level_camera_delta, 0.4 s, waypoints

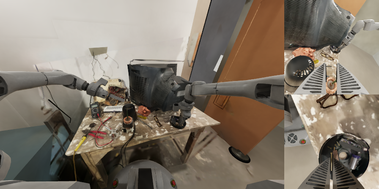R 336 555 522, -2 100 4, 15 -4 99, 3. L -149 324 538, 87 48 12, 37 -47 -80, 29. Base. Camera 589, 0 45 89, 100 -1 0

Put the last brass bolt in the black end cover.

R498499500500500500497 L500500500500500500501
